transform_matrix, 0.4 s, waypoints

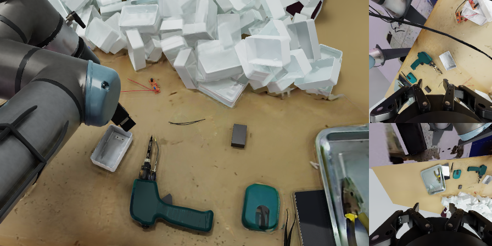R 375 -312 403, 46 1 -89, -1 100 1, 88. L 453 226 170, -6 -46 -89, 63 67 -39, 64. Camera 106 26 897, 44 10 -89, 23 -97 0
right matrix: -0.890 -0.014 0.455 0.375 -0.010 1.000 0.012 -0.312 -0.455 0.006 -0.890 0.403; gripper: 0.088
left matrix: -0.778 0.626 -0.060 0.453 0.578 0.674 -0.459 0.226 -0.247 -0.392 -0.886 0.170; gripper: 0.064

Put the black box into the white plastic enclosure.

left matrix: -0.497 0.858 -0.131 0.511 0.864 0.475 -0.165 0.131 -0.079 -0.196 -0.977 0.111
